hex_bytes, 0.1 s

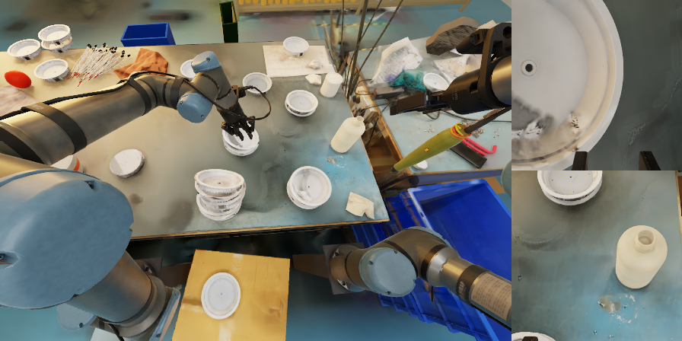R 401 340 334, -6 87 48, 99 2 10, 87. L -15 614 438, 38 92 -11, 92 -38 -8, 35. Camera 766, 4 91 42, 100 -4 0

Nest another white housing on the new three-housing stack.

80080080080080080001B8976BE7648398666EC9AB
